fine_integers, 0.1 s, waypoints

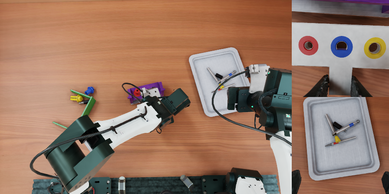R 273 -272 179, 58 2 -82, 3 -100 0, 87. L 238 -3 33, 25 3 -97, 24 -97 3, 22. Camera 17 19 892, 33 1 -95, -2 -100 -2
27309,-27169,17865,-29842,-475,-9485,8660,23802,-301,3345,30894,3790,4020,2152

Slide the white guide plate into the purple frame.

27356,-27171,17938,-29854,-447,-9487,8660,24087,903,1757,31276,3344,4003,0
